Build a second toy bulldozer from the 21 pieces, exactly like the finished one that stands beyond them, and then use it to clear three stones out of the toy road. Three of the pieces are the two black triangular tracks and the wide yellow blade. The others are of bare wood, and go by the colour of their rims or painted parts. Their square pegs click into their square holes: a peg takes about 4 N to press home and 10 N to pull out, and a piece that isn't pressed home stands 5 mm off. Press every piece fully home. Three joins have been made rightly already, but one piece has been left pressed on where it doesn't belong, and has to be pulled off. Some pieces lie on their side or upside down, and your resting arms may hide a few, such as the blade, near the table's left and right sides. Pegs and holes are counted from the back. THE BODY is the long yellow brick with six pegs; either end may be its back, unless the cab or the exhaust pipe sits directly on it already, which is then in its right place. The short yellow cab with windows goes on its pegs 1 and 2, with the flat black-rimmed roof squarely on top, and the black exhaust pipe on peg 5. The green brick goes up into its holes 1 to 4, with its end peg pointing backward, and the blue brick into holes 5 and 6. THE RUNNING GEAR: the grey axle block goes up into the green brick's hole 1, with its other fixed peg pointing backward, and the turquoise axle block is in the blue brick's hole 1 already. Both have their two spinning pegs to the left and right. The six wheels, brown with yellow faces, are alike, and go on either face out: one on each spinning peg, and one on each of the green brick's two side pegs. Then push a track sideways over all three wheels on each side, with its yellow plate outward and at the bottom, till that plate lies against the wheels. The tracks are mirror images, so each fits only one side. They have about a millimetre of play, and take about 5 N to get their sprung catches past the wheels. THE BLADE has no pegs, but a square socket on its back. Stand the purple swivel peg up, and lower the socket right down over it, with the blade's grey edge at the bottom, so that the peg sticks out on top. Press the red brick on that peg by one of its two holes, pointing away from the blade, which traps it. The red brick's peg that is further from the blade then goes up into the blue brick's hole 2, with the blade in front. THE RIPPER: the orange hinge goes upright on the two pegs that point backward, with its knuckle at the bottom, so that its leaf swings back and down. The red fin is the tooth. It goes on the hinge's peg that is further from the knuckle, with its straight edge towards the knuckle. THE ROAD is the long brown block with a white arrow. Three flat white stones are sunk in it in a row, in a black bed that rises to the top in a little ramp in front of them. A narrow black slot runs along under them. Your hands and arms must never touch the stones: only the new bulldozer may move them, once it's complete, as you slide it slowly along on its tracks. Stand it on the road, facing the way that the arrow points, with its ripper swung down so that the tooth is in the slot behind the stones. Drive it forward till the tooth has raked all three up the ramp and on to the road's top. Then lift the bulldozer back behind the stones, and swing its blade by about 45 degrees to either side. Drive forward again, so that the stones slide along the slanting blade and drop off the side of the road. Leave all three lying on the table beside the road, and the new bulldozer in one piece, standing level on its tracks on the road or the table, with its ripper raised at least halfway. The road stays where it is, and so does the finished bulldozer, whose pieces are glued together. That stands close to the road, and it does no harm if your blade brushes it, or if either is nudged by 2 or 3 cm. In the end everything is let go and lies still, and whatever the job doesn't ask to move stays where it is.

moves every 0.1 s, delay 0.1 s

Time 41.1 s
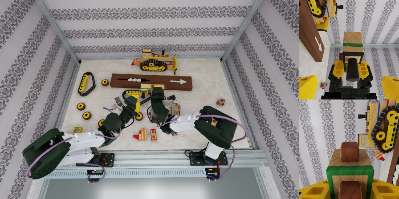C560 R508661363501499600498600501031 L483663345553499585500400499073

R498504501
R498504501
R498504500
R498504500
R498504501
R498504500
R498504500
R498504501
R498504501
R498504500
R498504500
R498504501
R498504501
R498504500
R498504500
R498504501
R498504501
R498504501
R498504500
R498504500
R498504500
R498503500
R498503500
R498502500
R498502500
R499502500
R498502500
R499502500
R499502500 L503498508501499501500
R498502500 L506495516502497503500
